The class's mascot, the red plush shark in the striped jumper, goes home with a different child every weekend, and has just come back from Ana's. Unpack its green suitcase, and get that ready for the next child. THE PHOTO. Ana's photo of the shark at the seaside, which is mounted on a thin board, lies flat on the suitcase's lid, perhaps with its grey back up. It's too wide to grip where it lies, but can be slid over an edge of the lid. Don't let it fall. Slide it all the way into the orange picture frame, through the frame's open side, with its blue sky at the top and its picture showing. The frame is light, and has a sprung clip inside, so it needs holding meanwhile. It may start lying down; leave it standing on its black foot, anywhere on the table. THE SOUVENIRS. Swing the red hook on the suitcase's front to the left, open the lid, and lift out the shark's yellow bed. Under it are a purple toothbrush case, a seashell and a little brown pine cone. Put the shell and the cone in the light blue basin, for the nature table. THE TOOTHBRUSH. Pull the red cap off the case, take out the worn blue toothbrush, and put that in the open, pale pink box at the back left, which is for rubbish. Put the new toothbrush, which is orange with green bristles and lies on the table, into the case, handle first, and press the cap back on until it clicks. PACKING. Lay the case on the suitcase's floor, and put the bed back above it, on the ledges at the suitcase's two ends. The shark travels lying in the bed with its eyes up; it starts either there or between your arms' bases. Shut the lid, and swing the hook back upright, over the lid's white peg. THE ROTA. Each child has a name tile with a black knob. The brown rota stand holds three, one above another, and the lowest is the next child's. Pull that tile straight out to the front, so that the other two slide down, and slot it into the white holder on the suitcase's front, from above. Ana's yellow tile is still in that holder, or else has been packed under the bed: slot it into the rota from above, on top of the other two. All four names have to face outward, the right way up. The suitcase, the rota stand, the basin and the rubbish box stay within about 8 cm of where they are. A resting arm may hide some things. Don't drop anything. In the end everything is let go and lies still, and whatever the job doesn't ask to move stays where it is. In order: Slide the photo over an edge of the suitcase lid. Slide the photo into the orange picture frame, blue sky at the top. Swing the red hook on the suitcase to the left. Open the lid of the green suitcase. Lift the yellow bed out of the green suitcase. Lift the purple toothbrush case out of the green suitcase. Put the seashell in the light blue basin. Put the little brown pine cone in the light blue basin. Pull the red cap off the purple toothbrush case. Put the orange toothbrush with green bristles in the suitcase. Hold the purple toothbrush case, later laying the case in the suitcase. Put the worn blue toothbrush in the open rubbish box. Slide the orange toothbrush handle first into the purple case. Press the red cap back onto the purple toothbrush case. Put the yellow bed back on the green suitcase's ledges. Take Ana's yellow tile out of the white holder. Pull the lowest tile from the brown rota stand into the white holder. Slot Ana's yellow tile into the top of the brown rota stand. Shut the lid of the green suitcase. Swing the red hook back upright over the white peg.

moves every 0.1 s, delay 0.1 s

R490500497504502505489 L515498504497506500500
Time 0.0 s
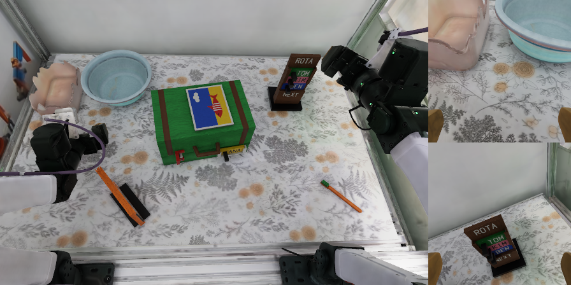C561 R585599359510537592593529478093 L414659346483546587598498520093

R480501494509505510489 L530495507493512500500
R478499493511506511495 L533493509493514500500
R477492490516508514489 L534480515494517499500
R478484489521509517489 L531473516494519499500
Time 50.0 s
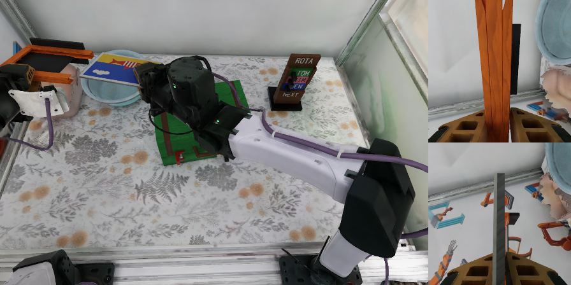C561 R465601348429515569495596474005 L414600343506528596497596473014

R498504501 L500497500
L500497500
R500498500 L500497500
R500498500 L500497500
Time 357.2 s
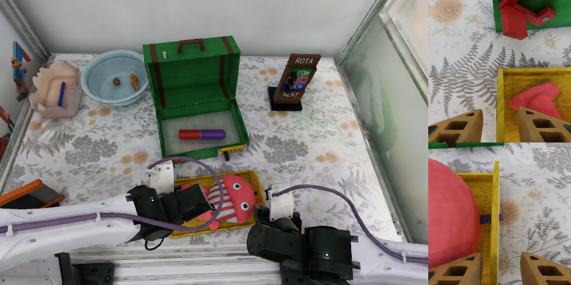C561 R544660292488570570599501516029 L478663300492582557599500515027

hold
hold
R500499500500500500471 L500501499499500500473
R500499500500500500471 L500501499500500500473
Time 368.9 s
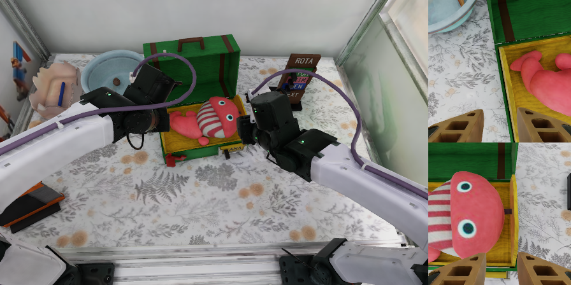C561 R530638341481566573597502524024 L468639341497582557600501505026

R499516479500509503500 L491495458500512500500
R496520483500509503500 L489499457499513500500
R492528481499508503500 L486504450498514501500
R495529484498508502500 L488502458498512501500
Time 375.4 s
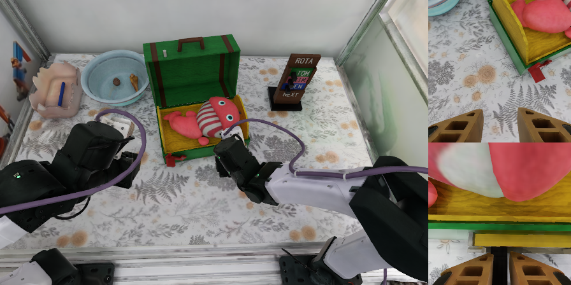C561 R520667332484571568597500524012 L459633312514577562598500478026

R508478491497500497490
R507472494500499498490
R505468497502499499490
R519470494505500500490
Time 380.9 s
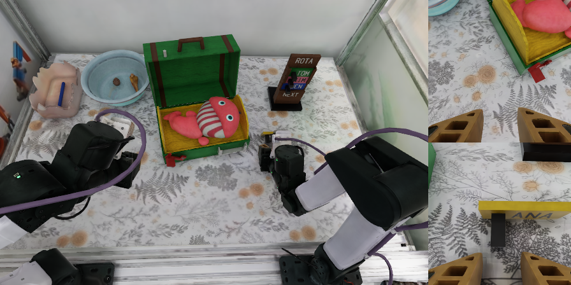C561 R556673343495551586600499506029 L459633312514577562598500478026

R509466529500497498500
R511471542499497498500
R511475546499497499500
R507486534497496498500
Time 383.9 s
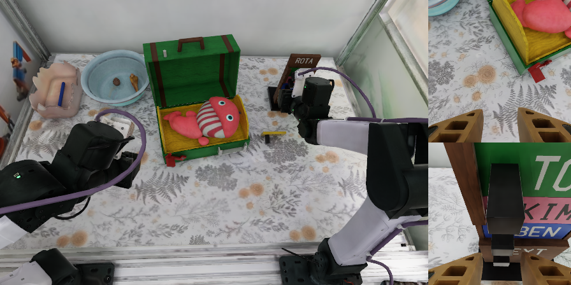C561 R570652382497548588600500504029 L459633312514577562598500478026

R500496509504500501500
R501499508502500501500
R500500507
R500501507501501500500
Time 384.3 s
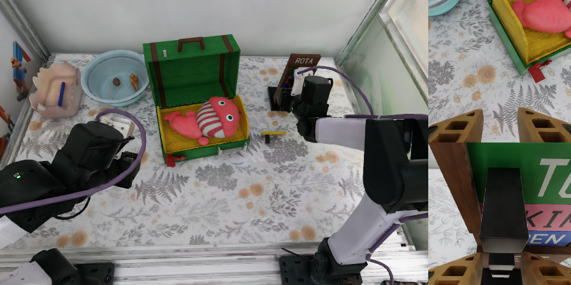C561 R570653384497548588600500504029 L459633312514577562598500478026

R500500505
R500498503
R500497502
R500498501
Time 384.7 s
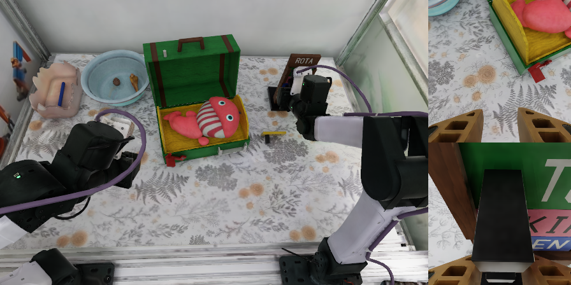C561 R570654385496548588600500504029 L459633312514577562598500478026

R500498501
R500498501
R500498501
R500498501
R500498501
R500498501
hold
R500498501
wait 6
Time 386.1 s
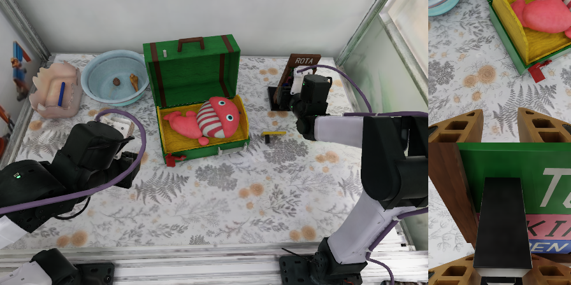C561 R570653385497547588600500504029 L459633312514577562598500478026

hold
R501501500500500500470
R501501500500500500470
R500501500500500500489
R499501499500500500489
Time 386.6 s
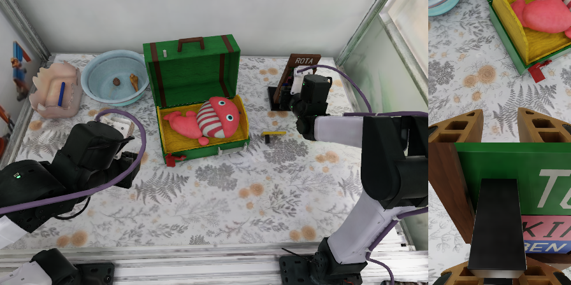C561 R570653385497547588600500504012 L459633312514577562598500478026

R500500499500500500489
R500501499
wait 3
R501505497499500500490
R501508495
R496507495499496500490
R491505495500493500490
R490504490499488500490
R491504484498483499490
R491507480496478499490
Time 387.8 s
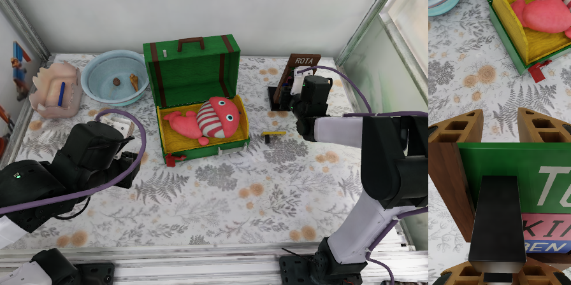C561 R570653385495545589600500506012 L459633312514577562598500478026

R490510476494475499490
R490510476493474499490
R489510476493474499490
R490511476493474499490
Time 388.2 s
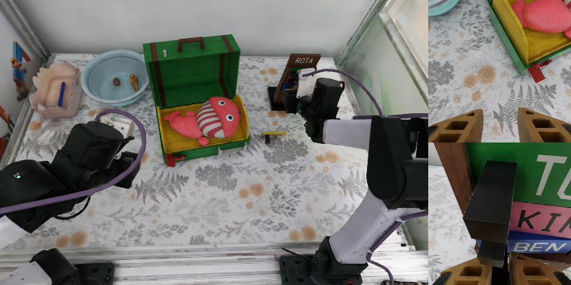C561 R571653383481545587598500521012 L459633312514577562598500478026

R490513476492473500490
R490515475492473500490
R490517475490473501490
R490517475490474502490
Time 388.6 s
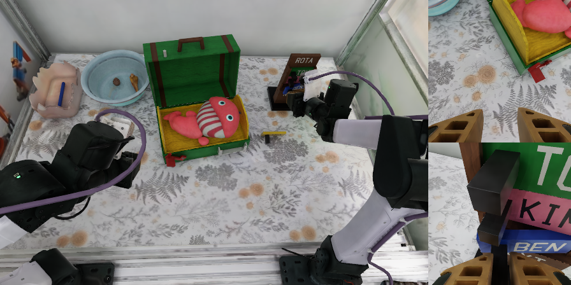C561 R573653381466545583592497539012 L459633312514577562598500478026

R490516475490474502490
R490516475491474503490
R491516474491475504490
R494509479494478504490
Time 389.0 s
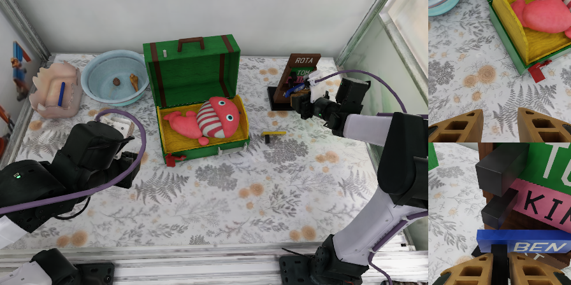C561 R574653379452546575583496556012 L459633312514577562598500478026

R496502483496480503490
R491500480497485503490
R485497477498489503490
R482498471498492503490
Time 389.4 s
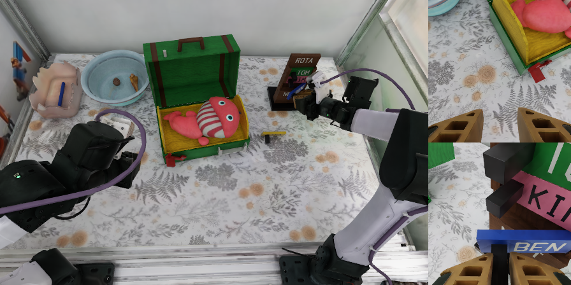C561 R575654378444547568576495565012 L459633312514577562598500478026

R481499466497493504490
R481500463496493504490
R483499470496493504490
R484500473496493504490
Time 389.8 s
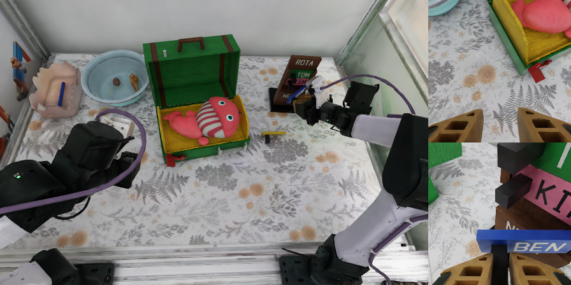C561 R575654373444547569575494566012 L459633312514577562598500478026

R485500474496494505490
R485501472495494505490
R485501473495494505490
R485501473495494505490
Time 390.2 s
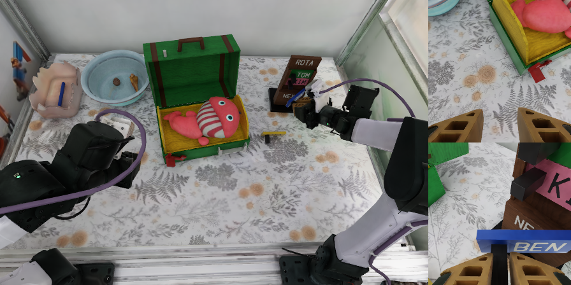C561 R574655370444547568575494566012 L459633312514577562598500478026

R486497475496494505490
R487493478498494505490
R488490482499494504490
R487490483499494504490
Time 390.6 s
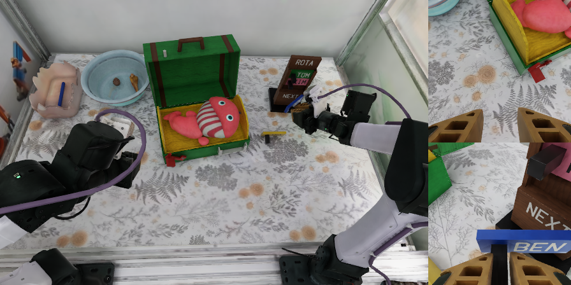C561 R573657367443549566575497566012 L459633312514577562598500478026

R487489484499494504490
R488489484499494504490
R489490485499494504490
R490492487499494504490
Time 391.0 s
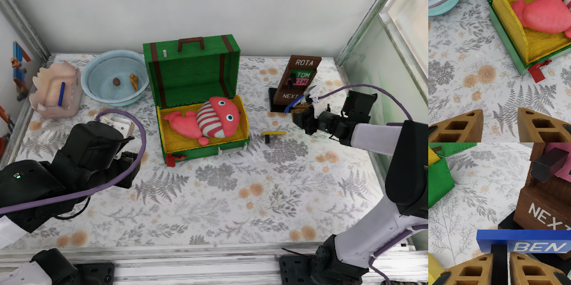C561 R572656366442548566574497567012 L459633312514577562598500478026

R492497490498496503490
R494502492497497502490
R497503495498499501490
hold
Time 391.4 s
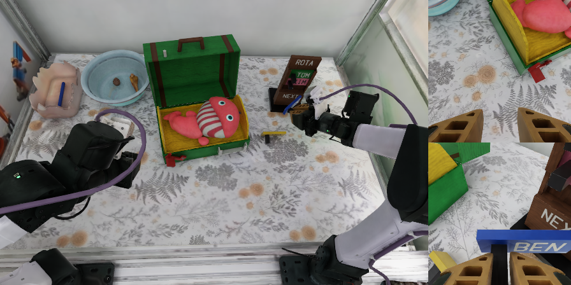C561 R570654363438547563571499570012 L459633312514577562598500478026

hold
R501499502
R501498502
R501498502
R501499502
R501499502
R501499502
R501499502
R501499502
R501499502
R501499502
R501499502
R501499502
R501499502
R501499502
R491497496498508498490
R481495490495516497490
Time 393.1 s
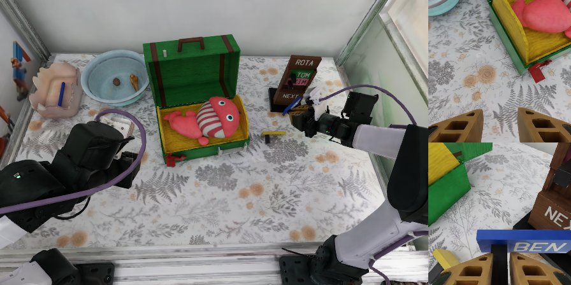C561 R570655362438548563571500570012 L459633312514577562598500478026

R473495479494521497490
R476496475495524498490
R486500476495526499490
R492503475496527500490
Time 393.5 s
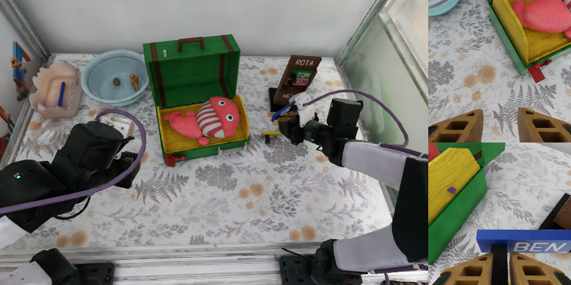C561 R558652353448552567579501561012 L459633312514577562598500478026

R494502474498528501490
R496501475499527501490
R491499479501527504490
R487498484503528505490
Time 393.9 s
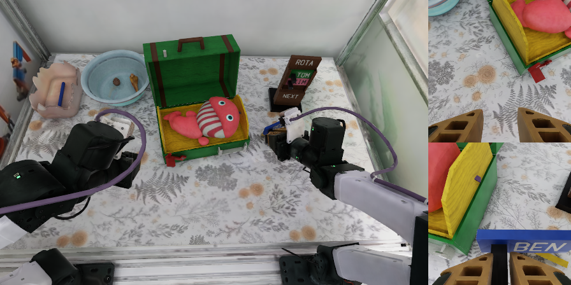C561 R551653341460554574589503546012 L459633312514577562598500478026

R485499486504527506490
R483498491504525507490
R482495496505523508490
R478493498506521508490
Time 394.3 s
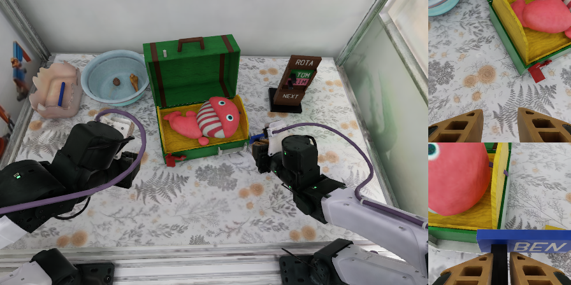C561 R540653333468552579594507533012 L459633312514577562598500478026

R486497501505518506490
R486502500504513504490
R486501500504509504490
R483500499504506503490
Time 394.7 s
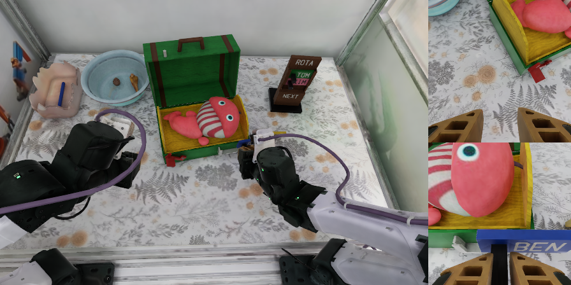C561 R531653329471549582596512526012 L459633312514577562598500478026

R483501498504504502490
R487500501503504502490
R490499503503504501490
R493501506503505501490
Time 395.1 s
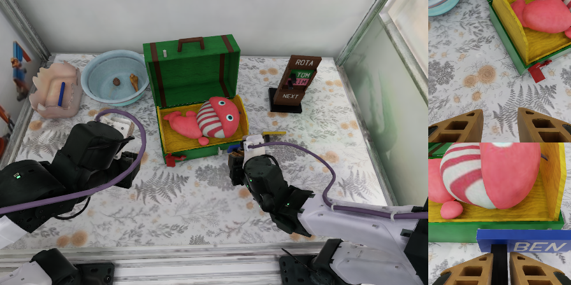C561 R524655326468548582595514529012 L459633312514577562598500478026

R494502509503506500490
R496502512502506499490
R495500513503506499490
R495499514503506500490
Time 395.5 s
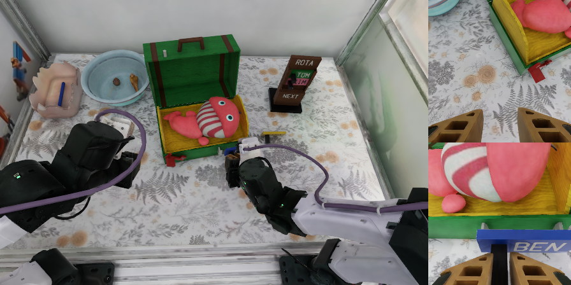C561 R523657326469550581595513528012 L459633312514577562598500478026

R495501512503506499490
R497500510503506499490
R498497509503505500490
R500495509503505500490
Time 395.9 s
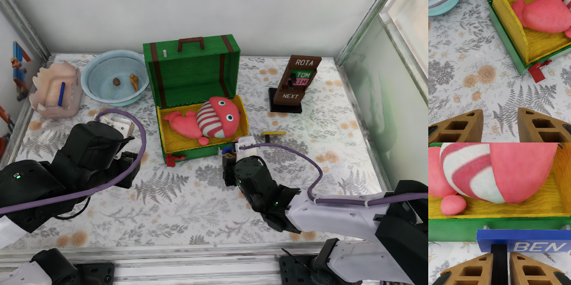C561 R521659327470550581595513527012 L459633312514577562598500478026

R500496509503505500490
R500496509503505500490
R501496509503505500490
R501497507503504500490
R501498504502503500490
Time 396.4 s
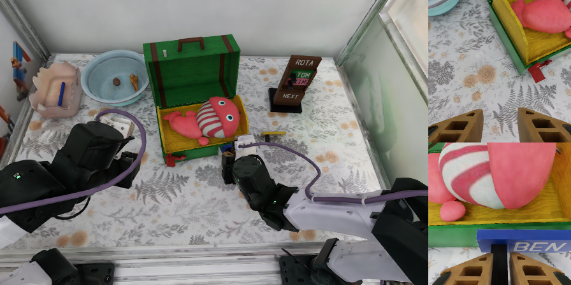C561 R521658328472548583596513525012 L459633312514577562598500478026

R501500502
hold
hold
hold
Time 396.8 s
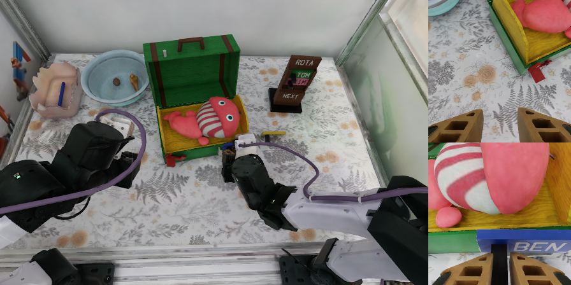C561 R521657329474547584597512523012 L459633312514577562598500478026

hold
R498502502498499499490
R497503504498499498490
R496501507
R497502508499500499490
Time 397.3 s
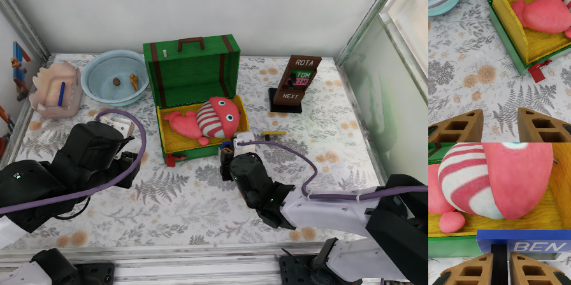C561 R520656330474546585596513523012 L459633312514577562598500478026

R499504504
R502506501
R503504500
R503503500
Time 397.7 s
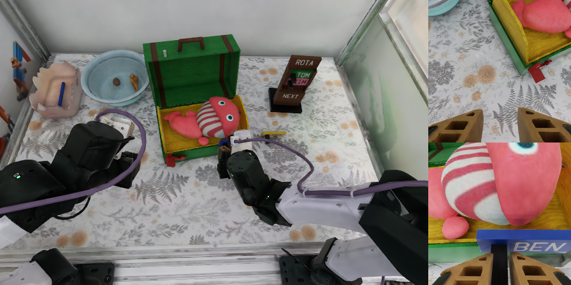C561 R519656332474546585596513523012 L459633312514577562598500478026

R503503500
R503503500
R503503500
R502503500
R501503499
R501503499
R501503499
R501502499
R501502499
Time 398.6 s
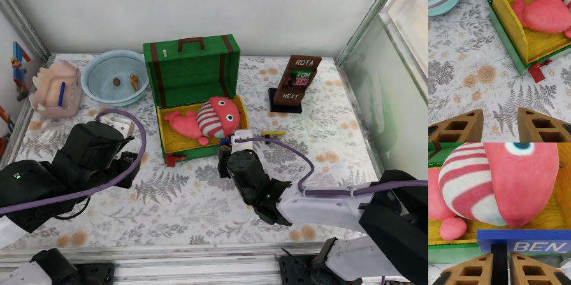C561 R519656332474546585597513523012 L459633312514577562598500478026

R500502499
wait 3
R502504498499499499490
R503506497
R505508496498499498490
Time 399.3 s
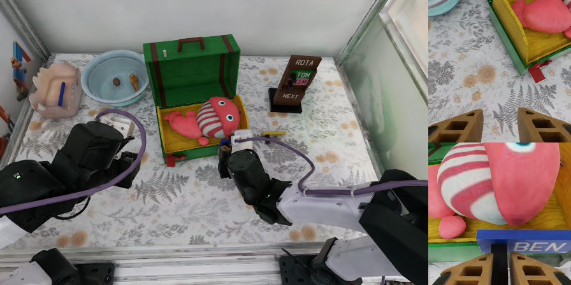C561 R519657332474547584596512523012 L459633312514577562598500478026

R505508496
R503504497499500499490
R501500499500500501490
hold
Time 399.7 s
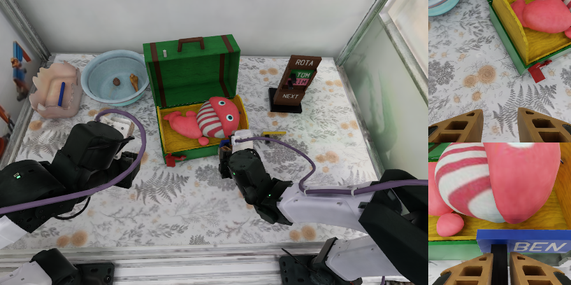C561 R519658332473548583596512524012 L459633312514577562598500478026

hold
hold
hold
hold
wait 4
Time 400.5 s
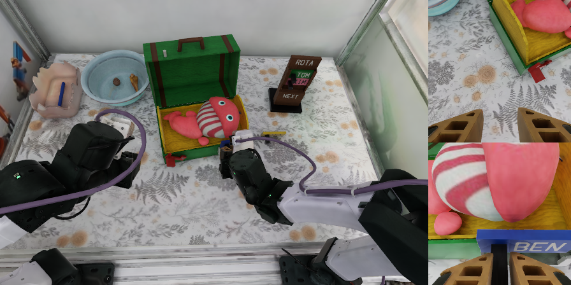C561 R520658332473549583596512524012 L459633312514577562598500478027

R499498500
R499497500
R499497500
R499499500501500501508
R499501500
R501503500
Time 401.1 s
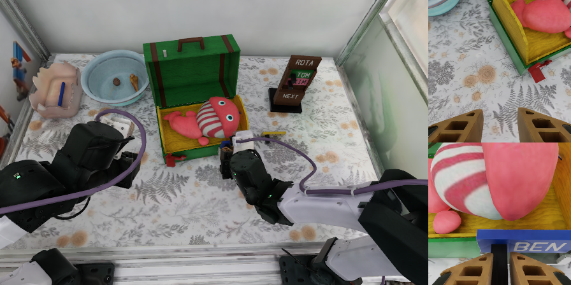C561 R520658332473548583596512524012 L459633312514577562598500478027

R503504500501500499500
R505502502502501497500
R506499505503502495500
R503500506505503492500
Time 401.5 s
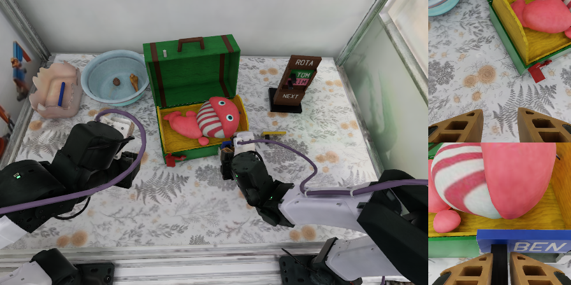C561 R520658331473547584596512524012 L459633312514577562598500478027

R500502506506503490500
R500509504504503490500
R500513502503503492500
R500511502502503494500
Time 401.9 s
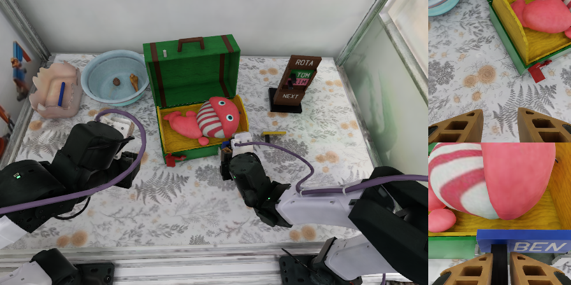C561 R521660332476546585597506524012 L459633312514577562598500478027

R501510502501502495500
R502510501500502495500
R502512500500501495500
R502514500499501495500
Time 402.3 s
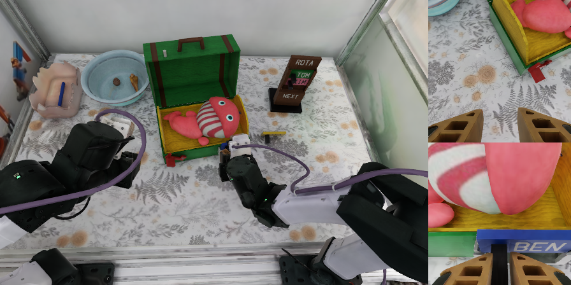C561 R520661332477546586597505524012 L459633312514577562598500478027

R503516498499501495500
R503515498498501495500
R503513498499501495500
R503512498499501495500
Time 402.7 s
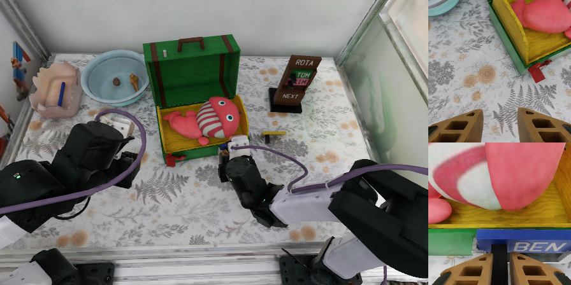C561 R520663332477546586597504524012 L459633312514577562598500478027

R503511498499501495500
R503510498499501495500
R503510498499501495500
R503510498499501495500
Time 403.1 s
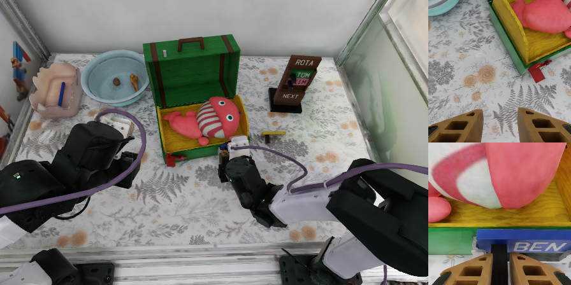C561 R520664332477547586597504524012 L459633312514577562598500478027

R503509498499501495500
R503507498498500496500
R503506498498500497500
R503506498498500497500
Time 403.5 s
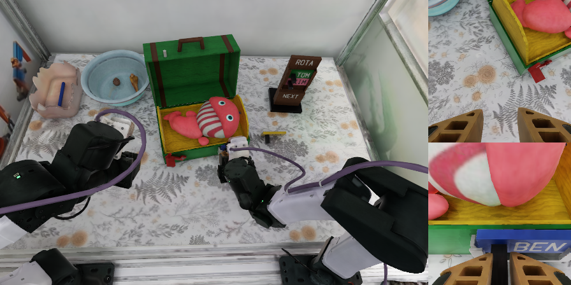C561 R520665332479546586597502523012 L459633312514577562598500478027

R502505498498500497500
R502505498498500498500
R502505498498500498500
R502505498498500498500
R502505498
R502505498
R502505498
R502505498
R502504498
R500504500
R498504502499499499500
R499506501
R501507501499500499500
R501505500
